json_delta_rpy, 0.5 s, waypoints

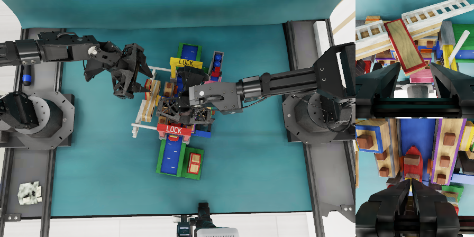R -22 3 105, -4 20 -98, -19 -96 -19, 0. L 86 97 153, -10 -50 -86, 98 -19 0, 43. Camera -164 7 800, 21 0 -98, -2 -100 0

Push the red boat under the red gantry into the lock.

{"right": {"position": {"x": -1.3, "y": -2.7, "z": -7.5}, "rotation": {"roll": -0.6, "pitch": 0.5, "yaw": -0.3}}, "left": {"position": {"x": -0.2, "y": 0.1, "z": -0.1}, "rotation": {"roll": 0.1, "pitch": 0.1, "yaw": -0.1}, "grip": 0.70}}
